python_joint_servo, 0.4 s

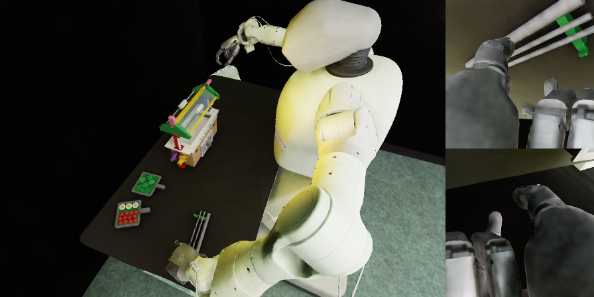R joints 49 -60 55 68 -90 36 2, 539 -402 206, 10 62 -77, -90 38 19, 26, tips -31 -79 199, -27 -109 198, -15 -76 100, 4 -80 92, 22 -87 79. L joints 151 -77 -113 83 -81 -30 23, 325 510 56, 7 -25 -97, 100 6 6, 56, tips -40 73 198, -39 139 197, -12 79 98, 5 80 91, 24 86 80. Camera 148 690 863, 22 -61 -76, -94 -34 0
right.servo_j([0.859, -1.045, 0.967, 1.193, -1.577, 0.623, 0.039])
right.gripper.move(0.026)
right.move_thumb(-0.031, -0.079, 0.199)
right.move_index(-0.027, -0.109, 0.198)
right.move_middle(-0.015, -0.076, 0.100)
right.move_ring(0.004, -0.080, 0.092)
right.move_little(0.022, -0.087, 0.079)
left.servo_j([2.635, -1.345, -1.974, 1.443, -1.415, -0.532, 0.403])
left.gripper.move(0.056)
left.move_thumb(-0.040, 0.073, 0.198)
left.move_index(-0.039, 0.139, 0.197)
left.move_middle(-0.012, 0.079, 0.098)
left.move_ring(0.005, 0.080, 0.091)
left.move_little(0.024, 0.086, 0.080)

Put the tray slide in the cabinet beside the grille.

right.gripper.move(0.028)
right.move_thumb(-0.031, -0.080, 0.198)
right.move_index(-0.027, -0.108, 0.198)
left.servo_j([2.470, -1.406, -1.786, 1.407, -1.474, -0.512, 0.386])
left.gripper.move(0.058)
left.move_thumb(-0.040, 0.074, 0.198)
left.move_index(-0.039, 0.138, 0.197)
